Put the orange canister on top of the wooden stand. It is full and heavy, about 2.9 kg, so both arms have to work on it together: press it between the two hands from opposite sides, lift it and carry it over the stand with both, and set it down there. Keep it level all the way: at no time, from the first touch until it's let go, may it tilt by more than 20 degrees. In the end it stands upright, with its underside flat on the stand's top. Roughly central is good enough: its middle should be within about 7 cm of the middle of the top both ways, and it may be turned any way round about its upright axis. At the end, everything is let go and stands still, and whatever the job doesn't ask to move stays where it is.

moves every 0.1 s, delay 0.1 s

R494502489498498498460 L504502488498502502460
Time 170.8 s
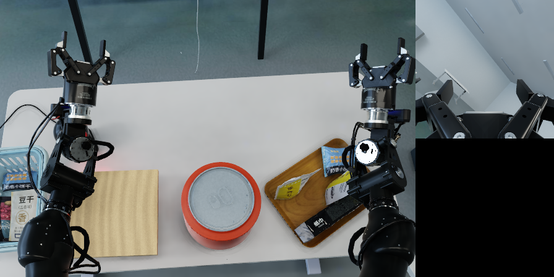C566 R603692402508462592563430466087e589700285 L429690405507464593420442483088e421703284

R487504478496495496460 L508503476497503505460
R482509462494493494460 L511509460495505508460
R479514452492492492460 L513515450494507510460
R473521445490490491460 L516521441493508512460
R473524443490490491470e530490446 L516526439492508513470
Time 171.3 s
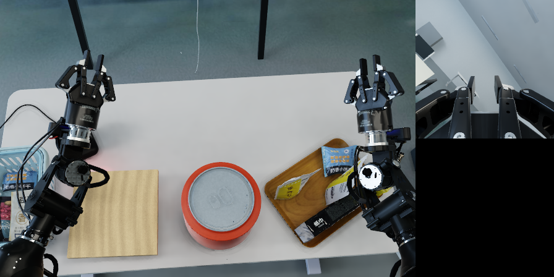C566 R593695387494470595560422479022e607699267 L437693388519472594426432495021e404707270

R471528443490489491488e522490450 L517529438492509512489
R471534444489489491500 L517532439491508512500
R469538446489490490500 L517535441491508512500
R469536447490490491500 L518535442492508512500
R469539449490489491500 L517539444492508513500
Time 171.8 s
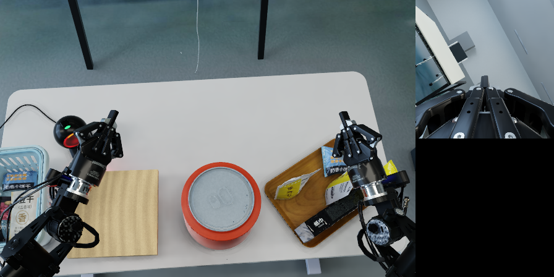C566 R577709358471488595547412503000e618691246 L449707358537492593443420516000e388702250

R470540451490489491500e503491475 L519541445491508512500
R469543454489489491500e501497478 L519543448491508512500
R469548454488490491500 L520544450491509513500
R467549458488489490500 L521548454490510514500
R466549462488487490500 L523550457490510514500
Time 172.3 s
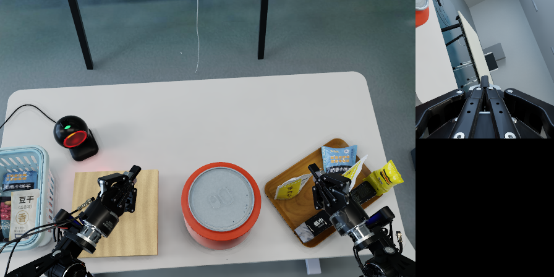C566 R561730334452511587527408527000e620687237 L461729332550516585466413536000e383697240

R469544472489487491500 L522546467490509513500
R472541480489488491500 L523542475490509512500
R479530491492491493500e497514504 L519530487493508510500
R483523497494493494500e496514505 L515524495495507508500
R488515500496495496500 L510515500497505506500
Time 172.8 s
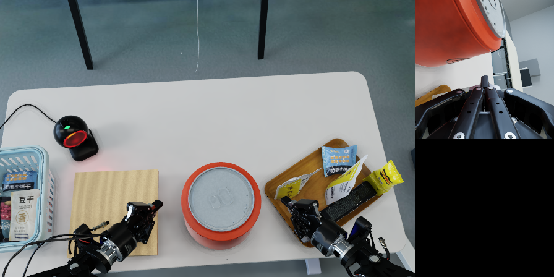C566 R548752321440536572504412547000e619690238 L471750319556542571493417555000e385700243

R492509502497496498500 L508510502498503504500
R496504501 L504504502
L502501501
hold
hold
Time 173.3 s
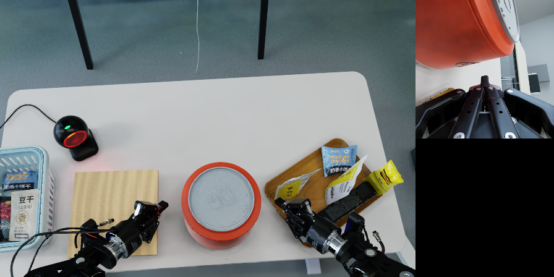C566 R546755321438540568498413550000e618693240 L474754319557546568499418557000e387702246

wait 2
R495501502 L504504501
R490503504 L509508503
R483503504 L516507502
R480502502 L519503501
R485499501 L514500500
R492499500 L508499500
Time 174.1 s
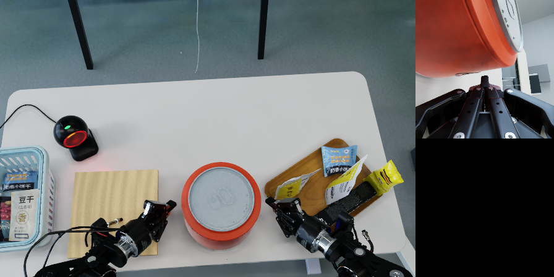C566 R539756322438540567499414550000e617697241 L479756320557547568499418557000e390706249

R495500500 L505500500
R495500500 L505500500
R496500500 L505500500
R496499500 L504499500
R496498499501499501500 L504498499
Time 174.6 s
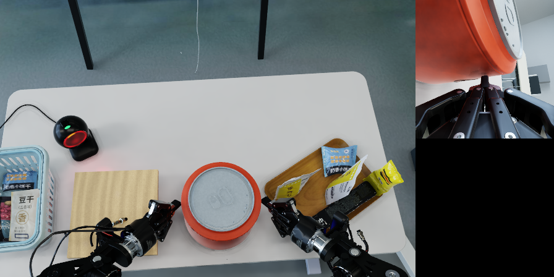C566 R537756322438540567499413550000e616699242 L482756321557546568499418557000e392708250

R495497499 L505497498501501499500
R494497499 L507495497501502498500
R492495498500499502500 L509494497500502497500
R490494497501497503500 L511492496500503496500
R487493496501497503500 L513491495501503496500
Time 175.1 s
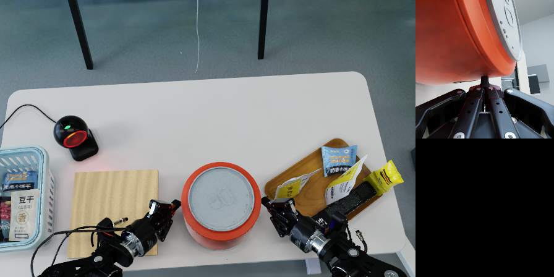C566 R536756322438540568499413550000e616699242 L482756321556547568499418557000e392708251

R485491496501497504500 L515490494501504496500e503506497
R485491496501497504500 L515490494501504496500
R486492496501497504500 L515490494501503495500
R486492496501497504500 L515490494501503495500
R486491495501497503500 L515490494500504496500
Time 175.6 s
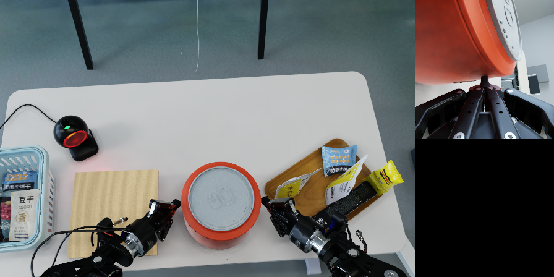C566 R536756323438539568499413550000e616699242 L482756321556546569499418557000e392709250

R486492495501496503500 L515490494500504496500
R486492495501496504500 L515490494501504496500
R486492495501496504500 L515490493501504496500
R486492495501497504500 L515490493501504496500
R486492495501497503500 L515490493501504496500
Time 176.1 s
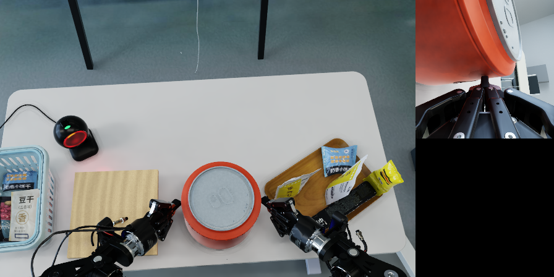C566 R536756323438539568499413549000e616699242 L482756321556547568499418557000e392709250

R482489495501496504500 L518487493501504495500
R478487494501495505500 L522485492501505494500
R475484493501494506500 L525483491501506493500
R472482492502494507500 L529480489502507492500
R469480491503493508500 L531478489502507492500
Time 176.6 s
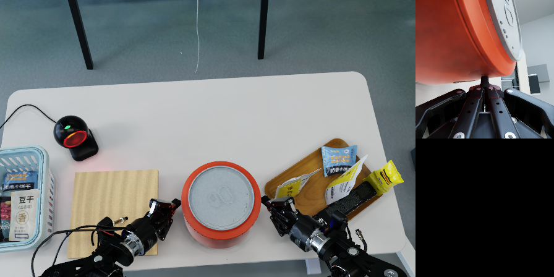C566 R536756323438540568499413550000e616699242 L482756321556547569499418557000e392709250

R467478490503493509500 L533475488502508491500
R467476490503493509500 L532474487502508491500
R468475490503493509500 L532473487502508491500
R468470490503493509500 L532468487503508491500
R468466490503492509500 L531464486503508491500
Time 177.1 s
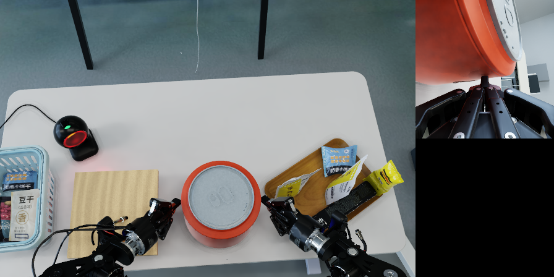C566 R536756323439540568499413550000e616699242 L482756322555547569499418557000e392709250

R469461491503492508500 L532458487503509490500
R469458491504492508500 L531455488504509490500
R470457493505492508500 L531454490504509491500
R470459494504492508500 L531455490504509491500
R470459495504492508500 L531455491504509491500e503501505
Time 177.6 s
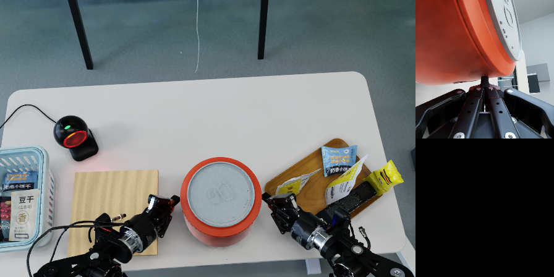C566 R536749324439541568499414551000e618695242 L482750322555548568499419558000e391707252

R470459495504492508500 L531455492504509491500e503502505
R470459496504492508500 L531456492505509491500
R470459496504492508500 L530456492504509492500
R469459497505491507500 L529456494504509492500
R469459498505491507500 L528456495505510492500
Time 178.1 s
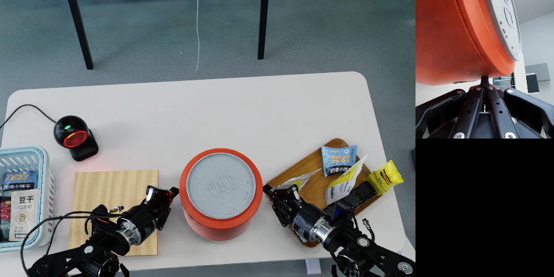C566 R536741327439541568499414551000e618691244 L481742326555548568499419558000e391705253

R466459498504491507500 L525457495505510492500
R464459498504492507500 L523457495505510493500
R461460499505492507500 L520457495505509493500
R459460499505491507500 L518458495505509493500
R457460499504491507500 L516459495505510493500
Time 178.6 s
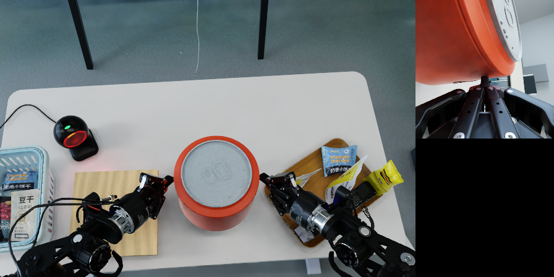C566 R532732332439541568498414551000e618691248 L478733330554548569498419559000e389700255

R456460499504491507500 L515459496505510493500
R455462499505490507500 L513462496505509494500
R454463498505490507500 L512465496505508494500
R454468497504490507500 L512470495505508494500
R453472496504490506500 L512473495504508494500
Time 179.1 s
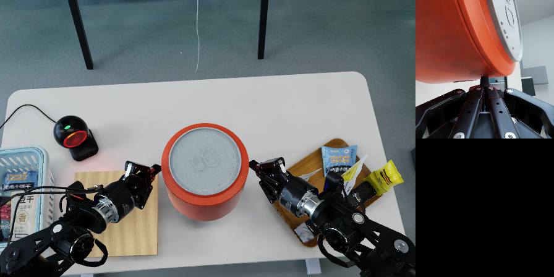C566 R526726337438541567497414550000e615693255 L472726334554547569497418558000e386694254

R453476494504490506500 L512477493504508494500
R453477493504490507500 L513479492504508494500
R454478491504490507500 L513480491504508494500
R454478490504490506500 L513480490504508494500
R453478488504489506500 L513480488504508493500
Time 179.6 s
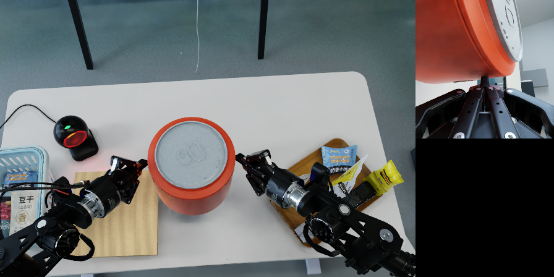C566 R518724341437541566497414550000e610698263 L463724337552547571497418557000e383690250

R454478487504489506500 L513480487504508493500
R454478485504490506500 L513480486504508494500
R454478484504490506500 L514479485504508494500
R454478483504489507500 L514479484504508493500
R455478482504489507500 L514479483504508493500
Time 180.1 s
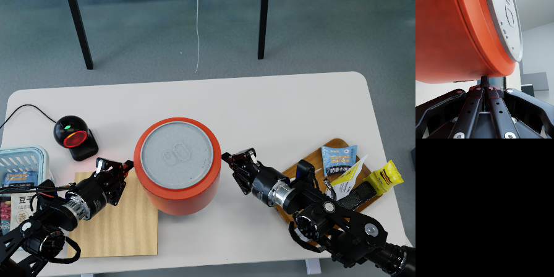C566 R510724341435541565495413550000e606700268 L456724336551548572496418557000e381686245

R456479481503489506500 L515480482504507493500
R456479481503490506500 L516479482504507493500
R457479481504490506500 L516479481504508493500
R457479480504490506500 L517478480504508493500
R458479480503490506500 L517478480504508493500
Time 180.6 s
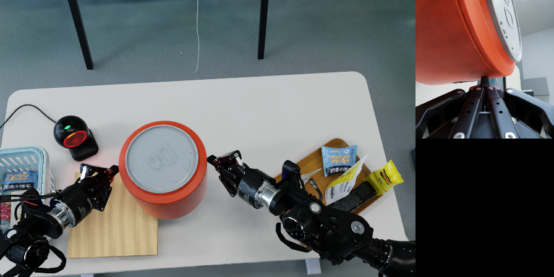C566 R501724339433540562494413549000e601703273 L447724333548547574493418557000e379678237

R458479479503490506500 L518479480504508493500
R459479479503490505500 L518479481504508493500
R459479479503489505500 L518479481504508493500
R459479479504489506500 L518478481504507493500
R459480478504490506500 L518479482504507493500
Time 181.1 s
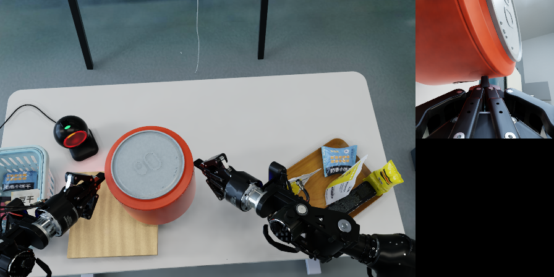C566 R494723337431541560492414550000e597704276 L440724329546548575491418557000e378669232

R459482477503490506500 L518481482504507493500
R459481478503489506500 L518481482504507492500
R459480478503489506500 L518481483503507492500
R459479479503490505500 L518481484503507493500
R459480479503490505500 L518482486504507493500
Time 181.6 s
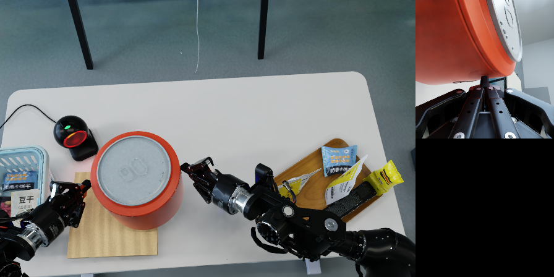C566 R485724334428540557490413549000e591706280 L432724324543547577489418556000e380657229

R459479479503489506500 L518482487504507492500
R459479479503489506500 L518482488503507492500
R457479479503489506500 L516481490503506493500
R458480479503488506500 L516483493503505493500
R459481479503488506500 L518484494504506492500
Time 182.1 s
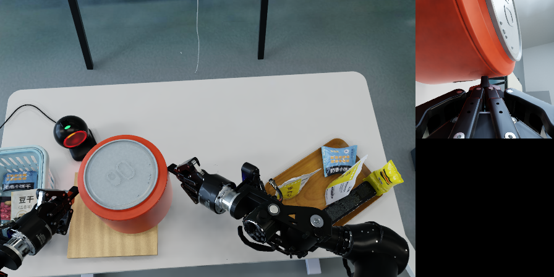C566 R478724334427540555489413549000e585706283 L425724321541547578487418556000e383650229

R461483478503489506500 L520487495504506492500
R463485478503489506500 L522488496504506492500
R467485478503489507500 L526489497504507492500
R469485478503490507500 L528489498504507492500
R471484477502490507500 L530488498504508492500
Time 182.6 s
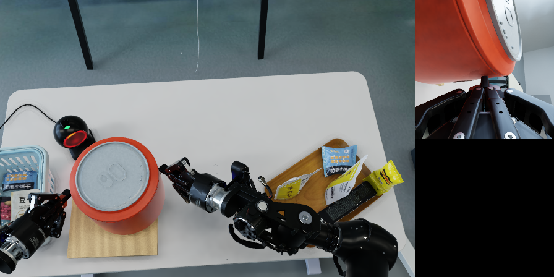C566 R473727334426540553487413548000e581708284 L420727320539548579486418556000e383650229

R472484476502490507500 L531487498504508492500
R473483476502490506500 L532486497504507492500
R473483475502490506500 L532486496504507492500
R475488475501491505500 L530490495502507493500
R477492476500491504500 L528493494501507494500
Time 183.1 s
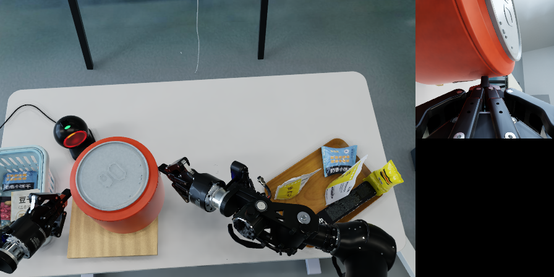C566 R473728335425539554488413548000e581708284 L420728321539546580485417554000e382652229

R477492475500491504500 L528493493501507494500
R479493477500491504500 L525494493501507495500
R481495479499492503500 L522495493500506495500
R483497480499493502500 L520497493500506495500
R485498481499493502500 L518498493499505496500
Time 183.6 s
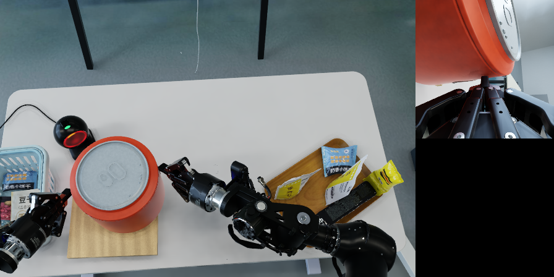C566 R473728335425538554489412547000e581709284 L420728321539545580485417554000e382653229

R486499482499494502500 L516499493499504497500
R488501484498494501500 L513500493499504497500
R488501484498494501500 L513500493499504497500
R488501484498494501500 L513500494499504497500
R488501484498495501500 L514500494499504498500
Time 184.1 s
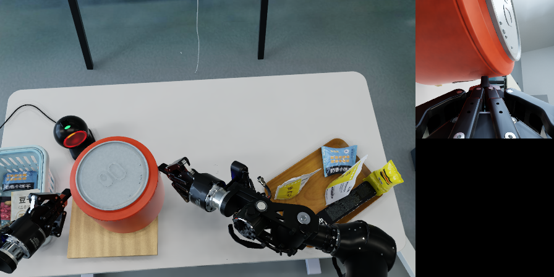C566 R473728335425538554489412547000e581709284 L420728321539545580485417554000e382653229

R488501484498495501500 L514500494499504498500
R488501484498495501500 L514500494499504498500
R500500500500500500500 L500500500500500500500
hold
R500500498 L501499499
R500500498
R500500498
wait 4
R505500500 L496500498
R509500501 L492500497
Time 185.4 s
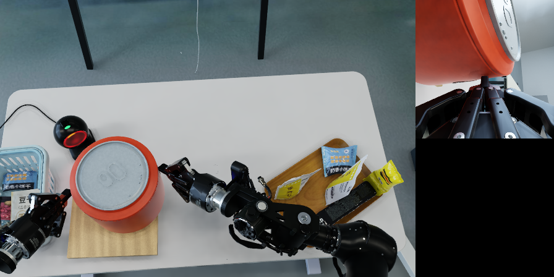C566 R473728335424538553489412547000e582708283 L420728320540545580485417554000e382652229

R519499502500501500522 L482500494500500501522
R526498502500501500522 L476499491500499501522
R534496498500501499540 L470497484500499501540
R539495495500501499534 L468495478500500501534
R540493490500501499540 L467493473499499502540
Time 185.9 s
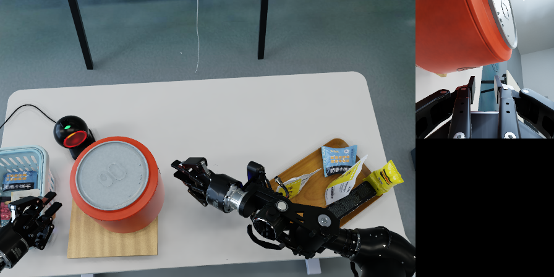C566 R483726333423538552489413547038e591706279 L412726314542543580484417553038e385646229

R541492487500502499540 L470491471499499502540
R535492486501502499529 L475492474499499502529
R530494488501502499514 L479492477500499502513e505492484
R517497494 L488493489e502498485
R508500500 L496493503
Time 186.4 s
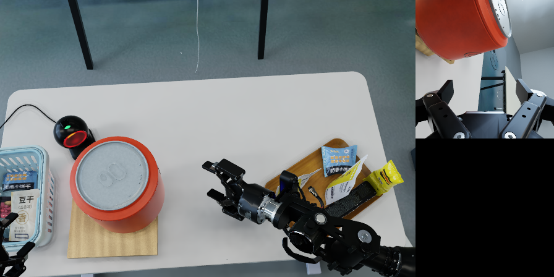C566 R499721327424538553489412547087e605701269 L400723300540546579485418555087e389638228

R502500502 L499498503
R502500502
R502500502
R502500502
R501500502
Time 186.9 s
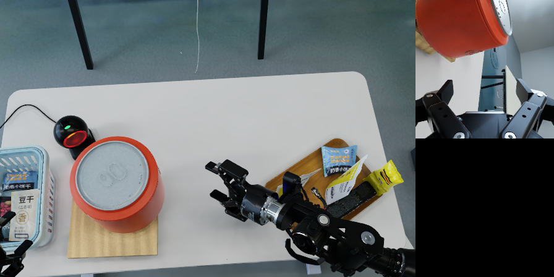C566 R500722327424538553489412547087e606700268 L400722300540545580485417554087e389638226

hold
hold
hold
hold
hold
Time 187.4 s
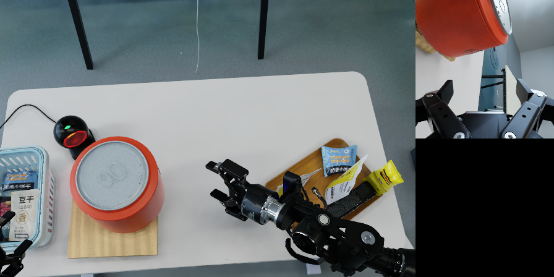C566 R500722327425538553489412547087e606700268 L400722301540545580485417554087e389638226

hold
hold
hold
hold
hold
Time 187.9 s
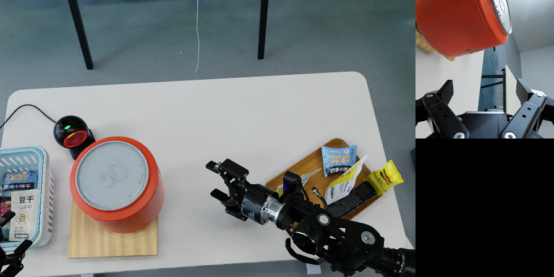C566 R500722327425538554489412547087e606700268 L400722301540545580485417554087e389638226

done
